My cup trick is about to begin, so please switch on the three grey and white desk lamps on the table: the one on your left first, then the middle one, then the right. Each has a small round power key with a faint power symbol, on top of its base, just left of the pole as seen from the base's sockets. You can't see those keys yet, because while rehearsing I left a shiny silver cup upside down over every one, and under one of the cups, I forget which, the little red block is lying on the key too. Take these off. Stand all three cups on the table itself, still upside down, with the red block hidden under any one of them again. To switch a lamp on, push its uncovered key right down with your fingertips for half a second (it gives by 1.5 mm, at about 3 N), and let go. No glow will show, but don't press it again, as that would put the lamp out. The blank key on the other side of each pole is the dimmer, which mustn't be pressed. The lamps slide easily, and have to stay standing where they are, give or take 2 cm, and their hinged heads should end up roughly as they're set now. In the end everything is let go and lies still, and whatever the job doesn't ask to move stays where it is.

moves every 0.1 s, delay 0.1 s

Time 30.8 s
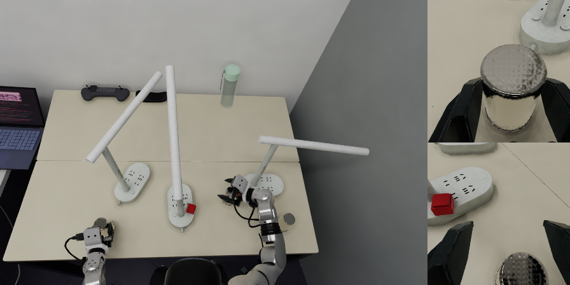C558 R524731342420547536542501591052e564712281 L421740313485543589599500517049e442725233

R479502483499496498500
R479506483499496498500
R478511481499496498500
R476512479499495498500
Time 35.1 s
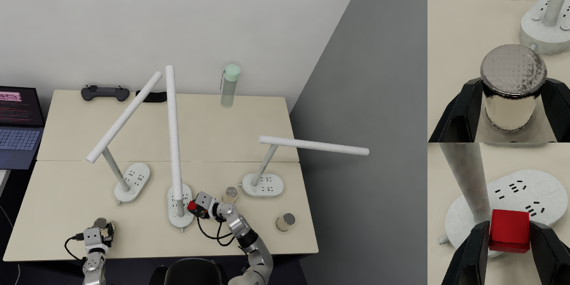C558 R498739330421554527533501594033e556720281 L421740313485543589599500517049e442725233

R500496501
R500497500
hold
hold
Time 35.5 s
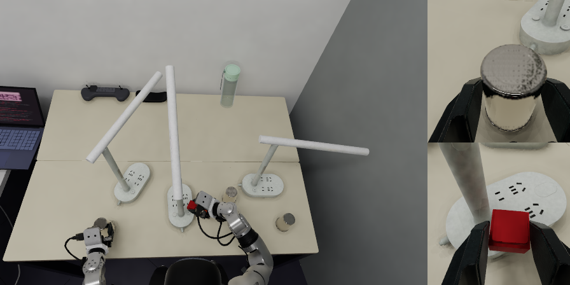C558 R498738330420554527533500595033e556719281 L421740313485543589599500517049e442725233

hold
hold
R511504497500502500490
R522507493500505500490
R530510490500507500490
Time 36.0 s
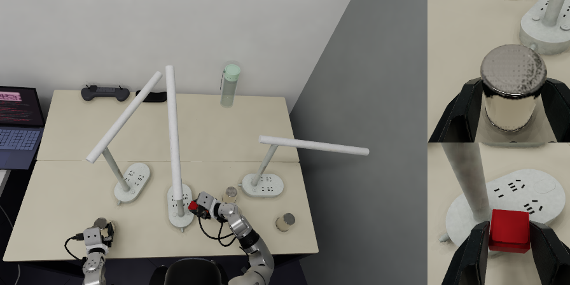C558 R500740329421554528534501594033e557720279 L421740313485543589599500517049e442725233

R532508489501507501490
R528506492502506501490
R528506492502506501490
R530508491502507501490
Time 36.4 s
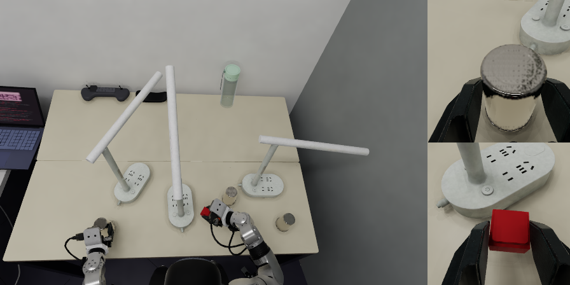C558 R512744325424555535543502590033e563720269 L421740313485543589599500517049e442725233

R529509491501506500490
R528506492502506501490
R528505492501506501490
R529506492500506500490
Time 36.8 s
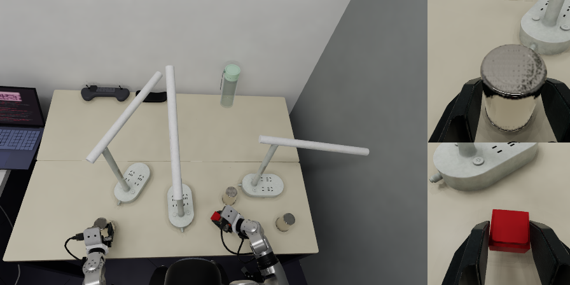C558 R524748321427554542551501586033e567720260 L421740313485543589599500517049e442725233

R520503496501504500490
R515506497501504500490
R512509496500503500490
R512511496
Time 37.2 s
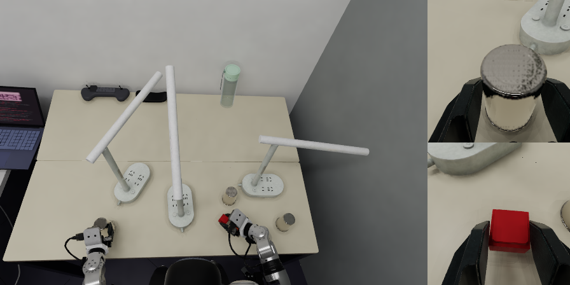C558 R529748320429553545554500584033e568719256 L421740313485543589599500517049e442725233

R509509497499502500490
R506510498
R503511498
R502513498
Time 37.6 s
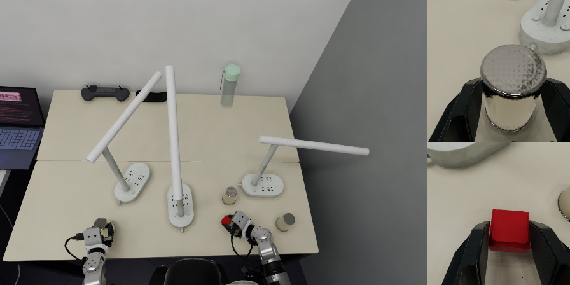C558 R531750320429552547555501583033e568719254 L421740313485543589599500517049e442725233

R501513497
R501513497
R501510497
R501507497
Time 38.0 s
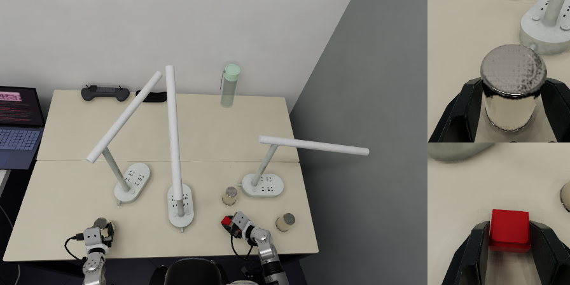C558 R532753320429552547556501583033e567720254 L421740313485543589599500517049e442725233

R500505497
R500505497
R500504497
R500503497
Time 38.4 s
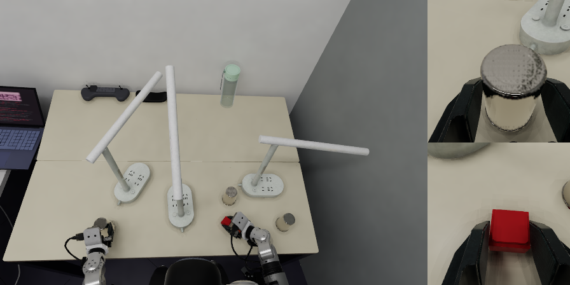C558 R532754320429553547556501583033e567720254 L421740313485543589599500517049e442725233

R500502498
hold
hold
hold
R500501500500500500522 L509499499500505500490
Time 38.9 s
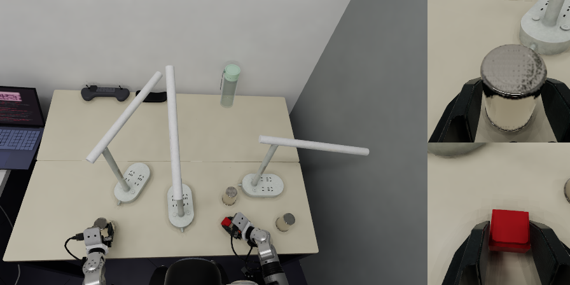C558 R532755320429553547556501583033e567720254 L421740313485543589599500517049e442725232

R500501500500500500522 L518497498500509500490
R503488499500502500515 L531494497500515500490
R505476499501503500500 L539492497501519500490
R504477500 L529494498501514499490
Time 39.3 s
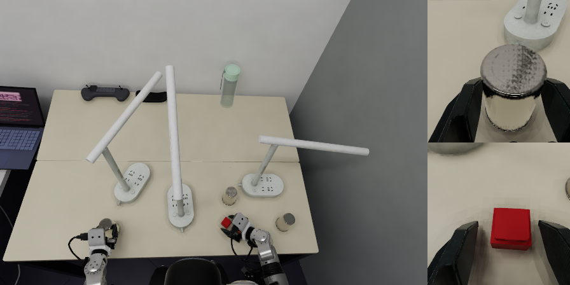C558 R532754319430554547556502583053e567720253 L427739312495544590600500505049e441723231

R503480507502509501500 L530494498501514499490
R504483511502517502500 L534494498500517499490
R509482512502521502500 L542493497500521500490
R514482512502522502500 L542493497500521500490
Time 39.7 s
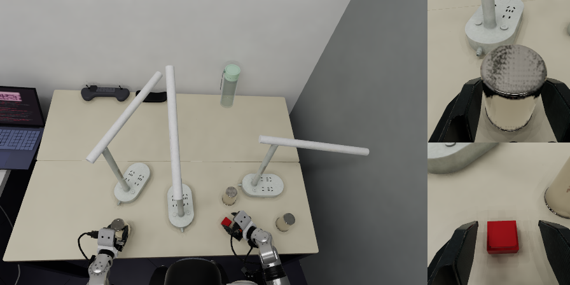C558 R533747321436553556567501574054e568719251 L438737312513543589599500485049e440721229

R521483513502523501460 L542494496500521499490
R525484512502523501460 L541495496500521499490
R529485511502522501461 L542494496500521499490
R531486511502522501479 L542493495500521499490
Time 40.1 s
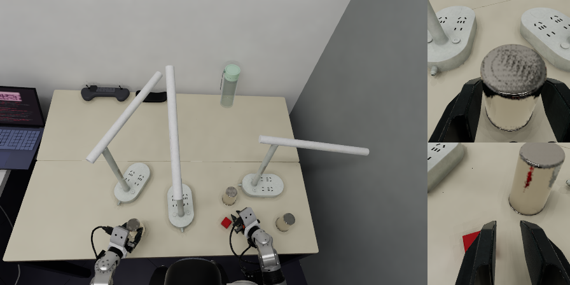C558 R540742325454550573585500553013e565721250 L453735311535543583592500461049e437719231

R532486511503522501500 L543494494499521499490
R531486511503522501500 L544495493499520499490
R521490507502515500500 L530497494499514499490
R520491506501513500500 L530497493498513499490e492496512
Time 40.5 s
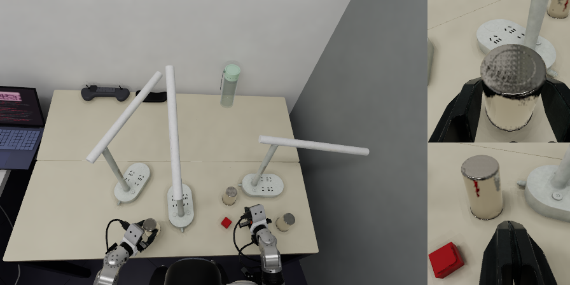C558 R551738329474548584595500530000e563724251 L467732310554543572580501439049e434719236

R521491506501514500500 L533495492498514499490e491495518
R519491506502514501500 L533494493499513499490
R520491506502515501500 L531495492498511498490
R521491507502516500500 L528496492498510499490
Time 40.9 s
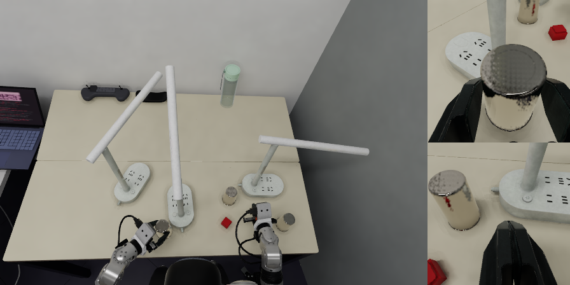C558 R558735332488547588599500513000e560726254 L478729309565542563569501428049e432718241

R518492507501514500500 L523497493498509500490
R516493505501513500500 L513501495498505500490
R515494505501512500500 L505502497
R513494505501511500500 L501502499e495493501
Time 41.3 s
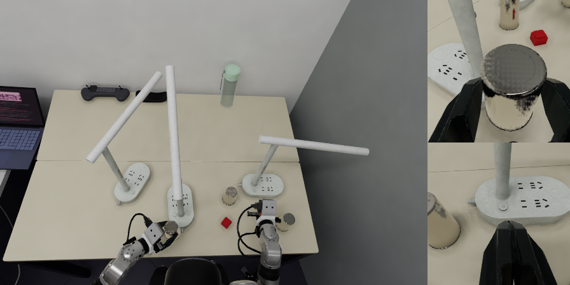C558 R564733334504545589600501496000e558727258 L484728307571543556562500422049e431718246

R511495504501509499500 Le494492501
R508498502500506499500
R507498502500505499500
R507497503500506500500
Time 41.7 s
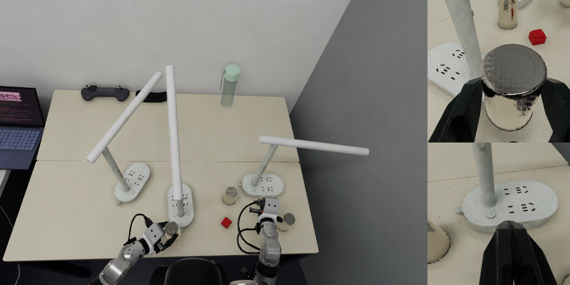C558 R567731336512544589599501486000e556728261 L485728307571543556562500421049e430717246

R507497504500507500500
R508498504500507500500
R506499503500505500500 Le495492501
R503499502 Le495493501
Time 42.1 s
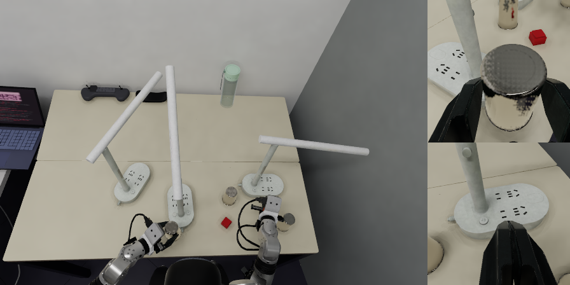C558 R570730337519544588598501478000e554728264 L485728307571543556562499422049e430716246

hold
hold
hold
hold
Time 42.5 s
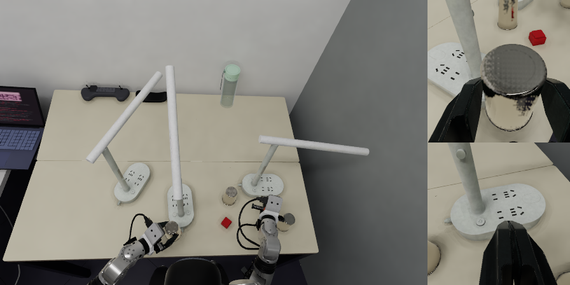C558 R570730337521544588597501477000e554728265 L485728307571543556562499421049e429715246

hold
hold
hold
L513501503
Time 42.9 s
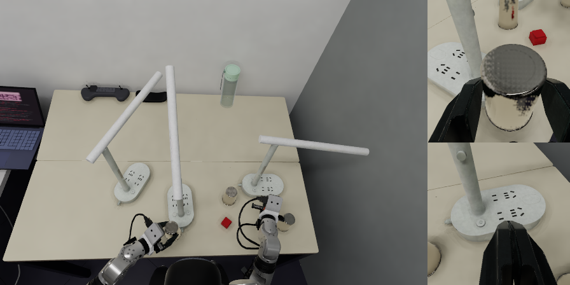C558 R570730337521544588597501477000e554728265 L485728307571543556562499421049e429716247

L525503506
L536506506
L538510505497501501490
L527510502497501502490
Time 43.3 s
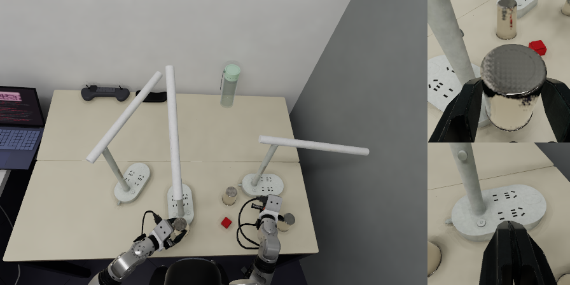C558 R570730337520544588597501477000e554728265 L496728311572540557562500422049e434721257

L527511503497500502490
L531510505
L527506505e519506522
L526508506500500503490e519504521
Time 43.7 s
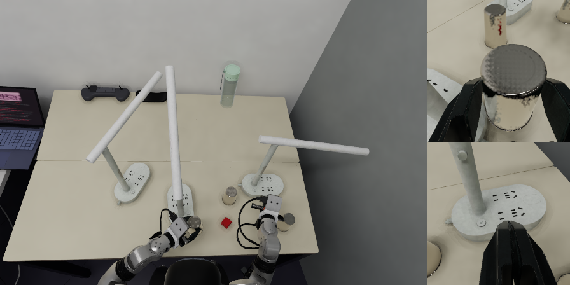C558 R570730337520544588597501477000e554728265 L505730312572541556562498422049e442725265

L532507507
L529503505
L526507507
L531505509
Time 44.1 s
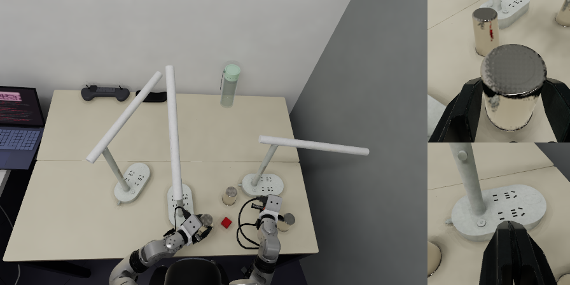C558 R570730337520544588597501477000e554728265 L514732315571543556562498422049e449727271

L528503507
L527505507
L532503509
L527500507
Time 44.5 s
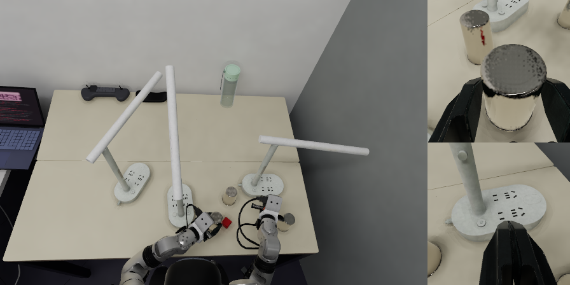C558 R570730337520544588597501477000e554728265 L526734318571543555562498422049e458728276

L519502506
L518500505
L520499504
L517501504
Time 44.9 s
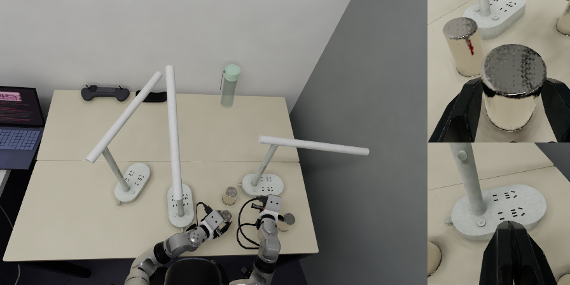C558 R570730337520544588597501477000e554728265 L531736320570544555562498422049e464728278

L511504502
L507504501
L504505500502502499490
L503506499
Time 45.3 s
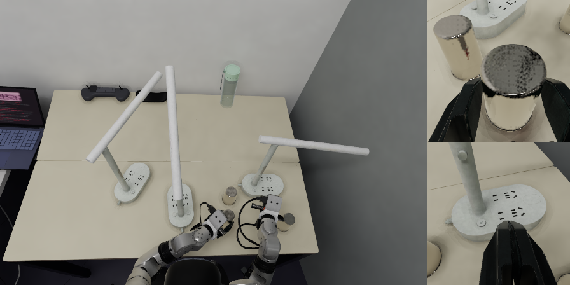C558 R570730337520544588597501477000e554728265 L534739321570545556563499422049e466728278

L504502499
L505501499
L505501499
L504503499
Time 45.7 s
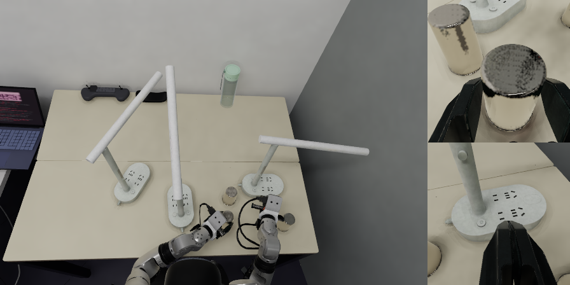C558 R570730337520544588597501477000e554728265 L533742321570545556563499422049e465728277

L504503499
L504503499
L503502499
L503502498
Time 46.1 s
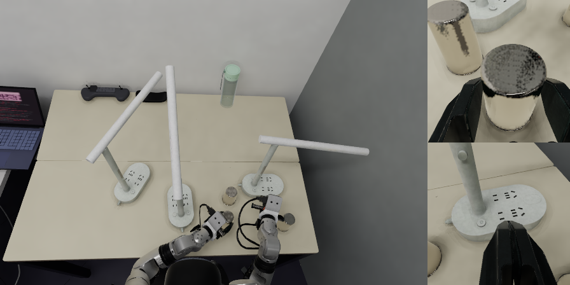C558 R570730337520544588597501477000e554728265 L534744321571543556563499422049e465729276

L502502498
L502502498
L502502497
L502502497
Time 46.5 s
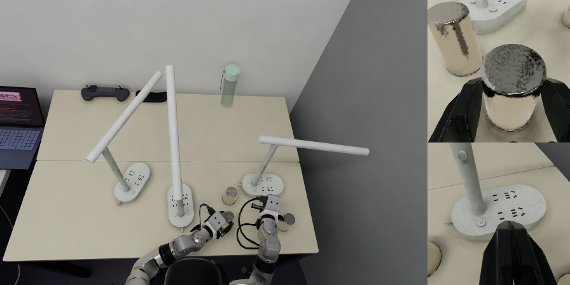C558 R570730337520544588597501477000e554728265 L534743321571542556563499422049e465729276

L501502497
L501502498
L501502498
L500501498
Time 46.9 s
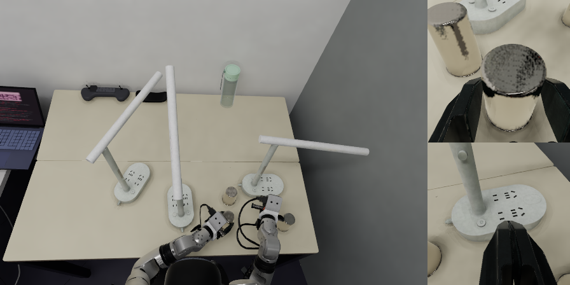C558 R570730337520544588597501477000e554728265 L534744321571542556562500422049e465729276

hold
R490497499500496500500 L500501499500500500524
R479494498499491500500 L500501499500500500524
R467490497499485500500 L496488498501498499516
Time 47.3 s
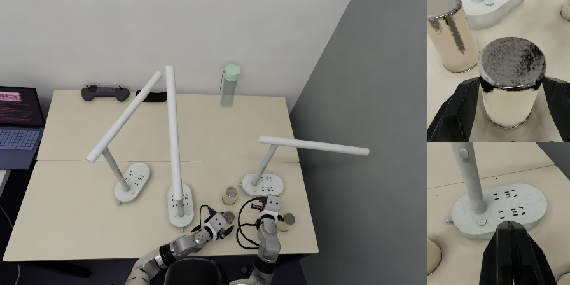C558 R569729337519544588598501478000e554728265 L534746320570545555561500421063e465729276

R459489497498481500500 L493476496501497498500
R466491497499484499500 L492477496501497498500
R469495496498486499500 L483490490500494499500
R469498496498486500500 L474501485500489500500
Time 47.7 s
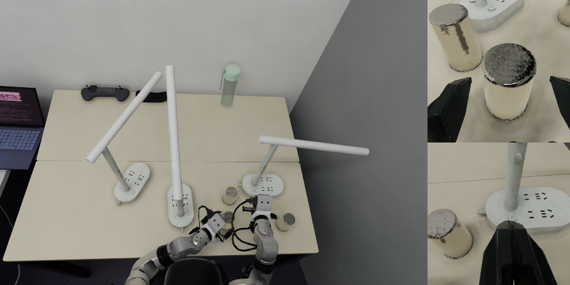C558 R557726336504546589600500496000e554728267 L531741318569545557564500423071e463729274

R466498495498484500500e507496500 L469504481500487500500
R464501495498483500500e509496497 L466499488501487500460
R463502494498483500500 L463497494501487500460
R464504495498484501500 L461495499501487500460
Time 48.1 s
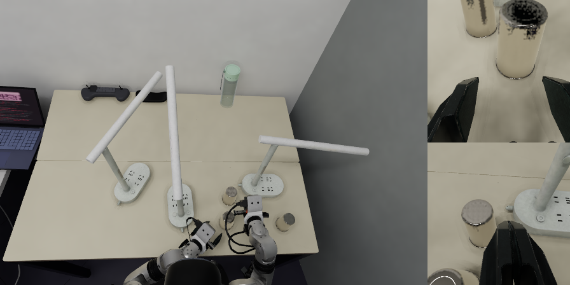C558 R546726334488548587599499514000e556727267 L520744312559548565575499433048e458733265

R466505494498485500500 L461495502500487500461
R465505494498484499500 L461494505500487499474
R465505494498484499500e510494500 L460494507499487499492
R465506493498484499500e512492500 L460493510499487499500
